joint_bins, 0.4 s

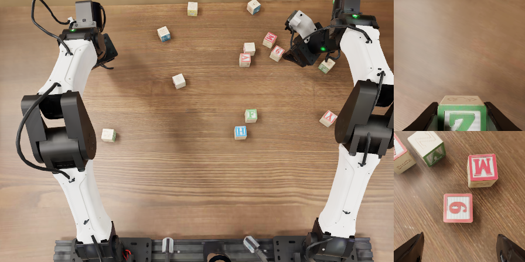R joints -8 139 118 -51 -30 -56, 547 -239 68, 34 46 -82, 80 -61 -1, 56. L joints 3 130 104 -40 -13 -22, 533 320 67, 40 23 -89, 49 -87 -2, 29. Camera 25 27 895, 32 1 -95, -1 -100 -1

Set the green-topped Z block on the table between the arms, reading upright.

129 130 128 131 128 129 155 109 115 108 133 125 120 0
